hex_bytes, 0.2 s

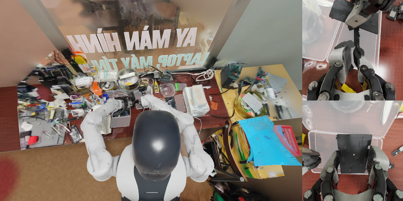R -39 1173 544, -9 88 47, 97 -3 24, 55. L -114 1191 516, 84 46 30, 34 0 -94, 0. Camera 1237, 1 91 41, 100 -1 0

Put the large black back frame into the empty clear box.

7D57FA87D7F98097FEA35800800800800800800FFF
